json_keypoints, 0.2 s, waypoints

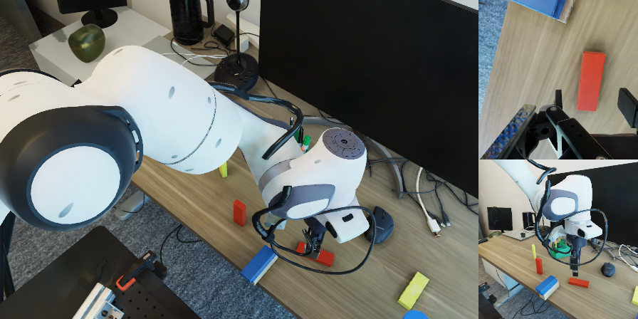R 614 -123 88, 2 -1 -100, 91 42 1, 61. Camera 204 -279 887, 46 43 -78, 69 -73 0
{"arm": {"points": [611.6, -122.0, 208.3, 577.2, -140.5, 87.9, 650.1, -106.4, 88.7]}}

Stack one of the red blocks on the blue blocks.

{"arm": {"points": [630.7, -130.1, 177.7, 592.5, -143.9, 57.9, 667.6, -116.6, 57.5]}}
